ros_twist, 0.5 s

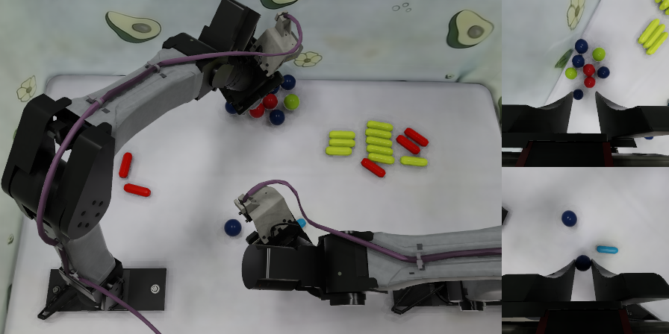R 59 6 57, 44 36 -83, 62 -78 -1, 33. L 356 48 83, 33 -47 -82, -86 -50 -6, 47. Camera -52 54 819, 33 -1 -94, -1 -100 0

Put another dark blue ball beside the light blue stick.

right_twist: {linear: {x: 0.001, y: -0.007, z: -0.039}, angular: {x: -0.03, y: -0.01, z: 0.01}}
right_gripper: {position: 0.000}
left_twist: {linear: {x: -0.008, y: 0.005, z: -0.053}, angular: {x: 0.02, y: 0.04, z: -0.01}}
left_gripper: {position: 0.048}
